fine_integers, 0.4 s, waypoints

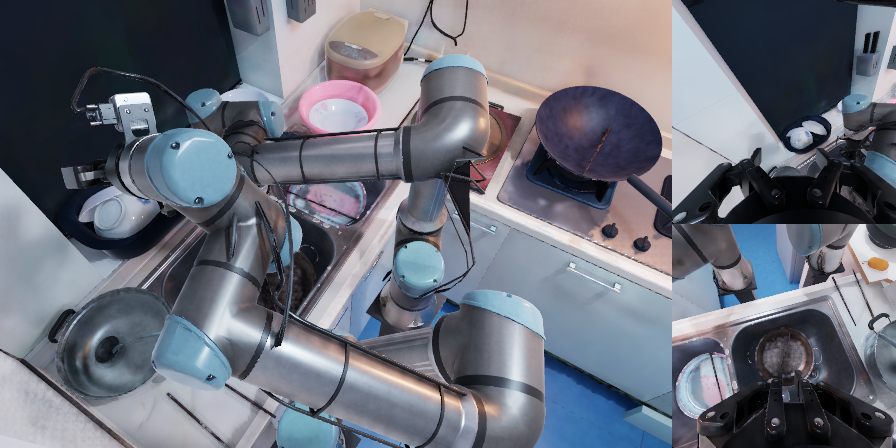R 433 -100 410, -20 8 -98, 25 97 3, 22. L 393 127 813, 81 -6 -59, -33 -87 -36, 88. Camera -127 299 1315, 32 -46 -83, -82 -57 0
43292,-9979,40994,-3693,-29023,-776,2200,39310,12698,81297,-25610,6977,-13235,8759

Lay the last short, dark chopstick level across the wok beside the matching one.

33491,8000,36068,1065,-28217,292,2179,39307,12702,81304,-25611,6986,-13237,8760
